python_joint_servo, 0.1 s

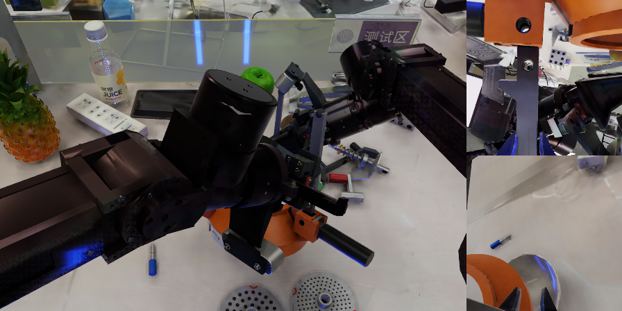R joints 8 134 123 -62 -57 -42, 475 -88 147, 1 85 -53, 86 -27 -42, 14. L joints -48 107 94 -20 4 167, 360 -120 239, 49 -67 -55, 67 69 -25, 13. Camera 71 -26 604, 65 -1 -76, -1 -100 0
right.servo_j([0.139, 2.339, 2.150, -1.088, -0.996, -0.738])
right.gripper.move(0.014)
left.servo_j([-0.843, 1.861, 1.644, -0.343, 0.065, 2.910])
left.gripper.move(0.013)

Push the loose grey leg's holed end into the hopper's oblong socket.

right.gripper.move(0.000)
left.servo_j([-0.846, 1.863, 1.645, -0.355, 0.073, 2.908])
left.gripper.move(0.000)
